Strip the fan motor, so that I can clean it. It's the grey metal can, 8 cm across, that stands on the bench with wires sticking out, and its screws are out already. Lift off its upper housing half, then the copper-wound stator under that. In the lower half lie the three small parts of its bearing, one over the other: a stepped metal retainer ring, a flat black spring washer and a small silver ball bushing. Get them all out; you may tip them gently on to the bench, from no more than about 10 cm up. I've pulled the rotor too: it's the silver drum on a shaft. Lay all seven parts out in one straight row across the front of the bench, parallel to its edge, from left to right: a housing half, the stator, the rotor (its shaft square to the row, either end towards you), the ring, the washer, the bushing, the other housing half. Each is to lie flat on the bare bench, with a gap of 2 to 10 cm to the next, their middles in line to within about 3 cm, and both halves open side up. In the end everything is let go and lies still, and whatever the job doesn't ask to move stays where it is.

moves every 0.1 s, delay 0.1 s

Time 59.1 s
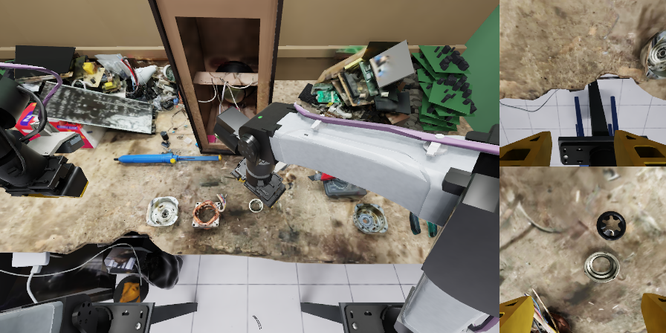C558 R503620305498600509575508434066 L406596292501600501600499501037

R502513482489504495500
R502514483489504495500
R501513484490504496500
R501511485490503496500
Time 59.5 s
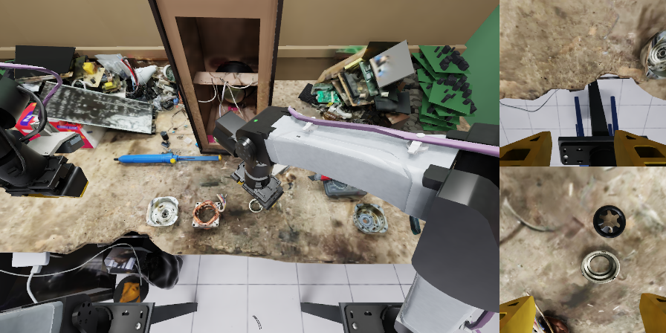C558 R503623304499600505573505432065 L406596292501600501600499501037

R501508486491502497500
R502506486492502497500
R502504487493502497500
R503504488493502496500
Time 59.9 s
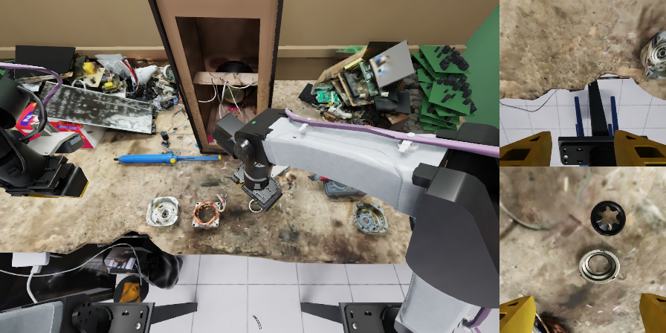C558 R502625304498600503573503431065 L406596292501600501600499501037

R503504488493502496500
R504504488494502496500
R506503488494501496500
R506501490496500496500
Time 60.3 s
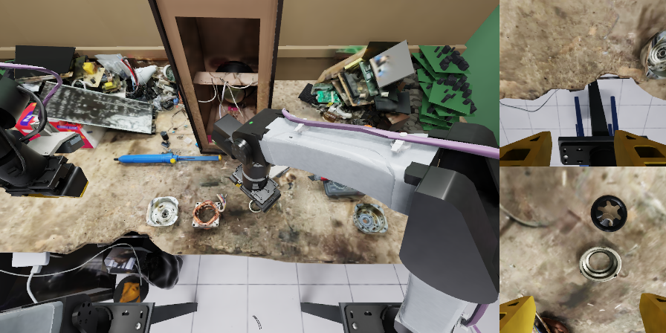C558 R502625303499600501572501430065 L406596292501600501600499501037

R505501493497500497500
R503501497
hold
hold
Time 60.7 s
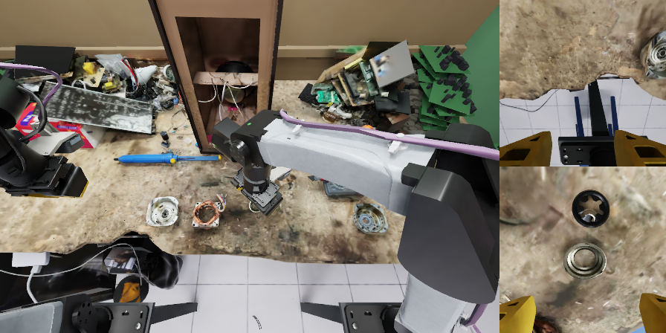C558 R503626300502600497571497430065 L406596292501600501600499501037

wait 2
R500509501
R500517501
R500518501
R500523501
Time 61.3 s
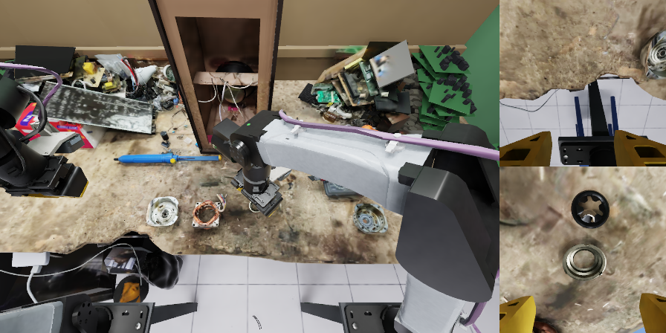C558 R503627300502600497571496430065 L406596292501600501600499501037

R500523501
R500523502
R500520502
R500516502
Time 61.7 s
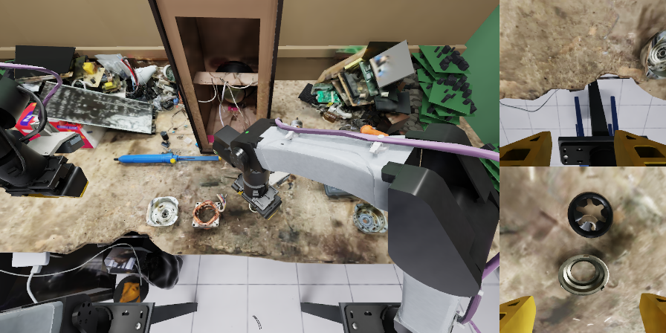C558 R503631300503600496571495430065 L406596292501600501600499501037

R500512502
R500509502
R501509501
R502509500
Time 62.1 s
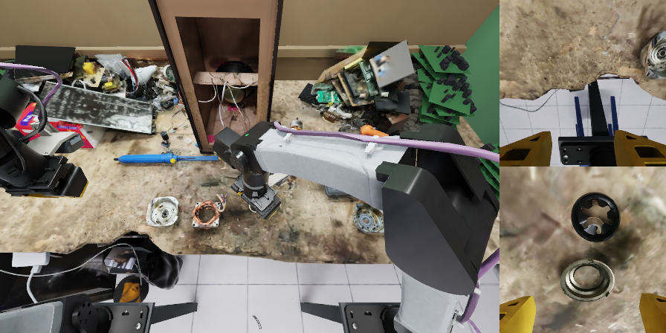C558 R503633301502600497571496430065 L406596292501600501600499501037

R502509500
R502507501
R500505502
R500505502
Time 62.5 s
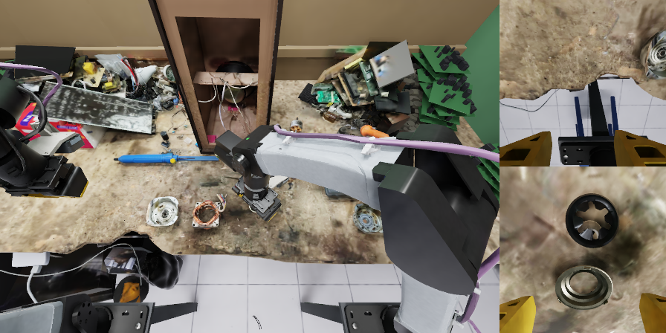C558 R503634300502600497571497430065 L406596292501600501600499501037

R501507500
R502508500
R501507500
R501507500
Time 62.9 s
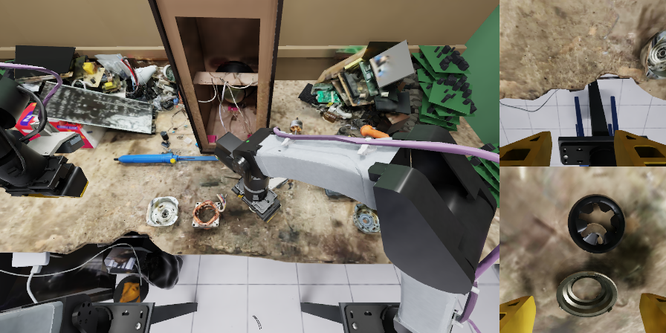C558 R503636300502600498571497430065 L406596292501600501600499501037

R501505500
R502503500
R501501500500500500460
R501501500500500500460
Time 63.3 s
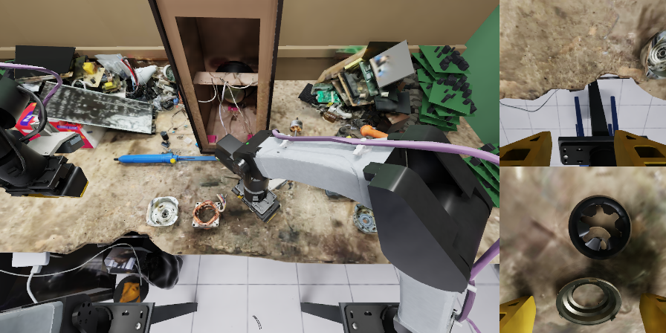C558 R503638301501600498571497430065 L406596292501600501600499501037

R502501499500500499460
R502500499500500499462
R502500499500500499462
R502500500500500500462
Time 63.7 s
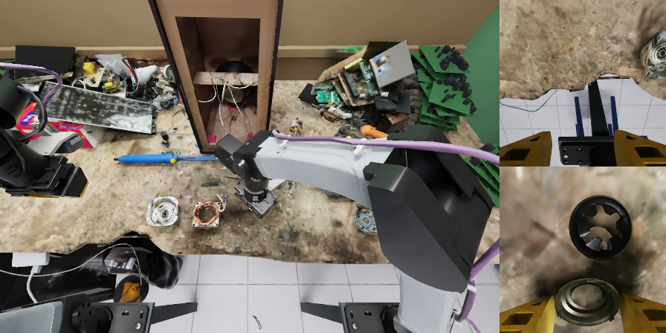C558 R503638301501600498571498430039 L406596292501600501600499501037

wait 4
R501489499
R501479499
R515470494
R530461489
R541462485
R546468485
R542478487
